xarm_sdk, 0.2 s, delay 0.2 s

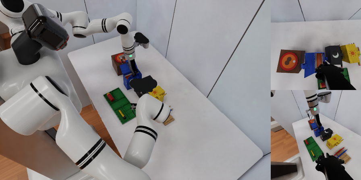R 301 -143 162, 18 54 -82, 87 -48 -12, 15. L 405 79 120, 11 -1 -99, -7 -100 1, 4. Camera 66 -501 847, 31 52 -80, 85 -52 0
right.set_servo_cartesian([301.4, -143.4, 162.1, -171.6, -33.8, 56.2])
right.set_gripper_position(191)
left.set_servo_cartesian([405.2, 78.6, 119.8, 179.7, -6.5, -3.7])
left.set_gripper_position(49)

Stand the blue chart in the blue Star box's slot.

right.set_servo_cartesian([301.3, -143.5, 161.9, -171.5, -33.8, 56.2])
right.set_gripper_position(182)
left.set_servo_cartesian([403.2, 78.5, 109.5, 179.9, -6.4, -3.9])
left.set_gripper_position(0)
